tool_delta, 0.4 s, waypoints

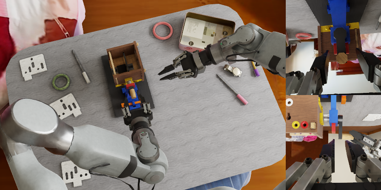R 63 1043 426, -87 44 -23, 26 1 -97, 19. L -33 1075 363, -18 50 85, -98 1 -21, 41. Camera 1254, 0 95 33, 100 0 0

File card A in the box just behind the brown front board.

R553526410500500500499 L497501500500499500500
